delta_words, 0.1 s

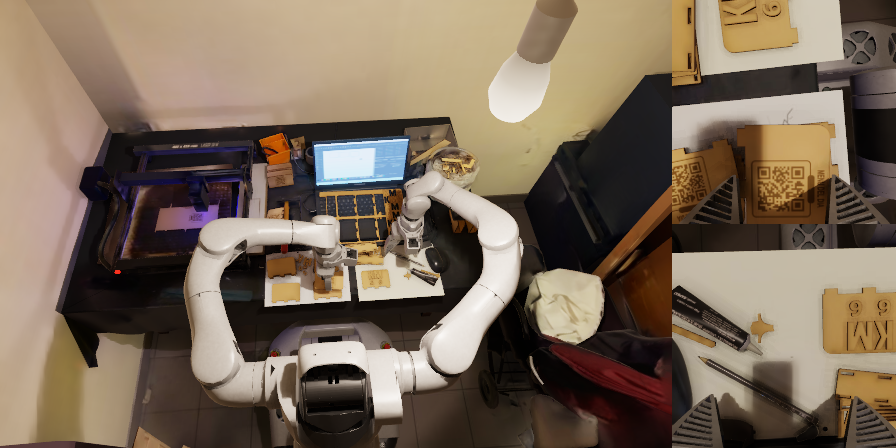R 235 1317 683, 0 100 -1, -100 0 -3, 102. L -24 1338 586, 2 100 2, -3 2 -100, 67. Camera 1399, 0 86 52, 100 0 0

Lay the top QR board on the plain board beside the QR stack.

R right 0 tipaway 0 open 2 L left 7 down 23 near 19 tipnear 1 ccw 6 tipleft 1 close 3
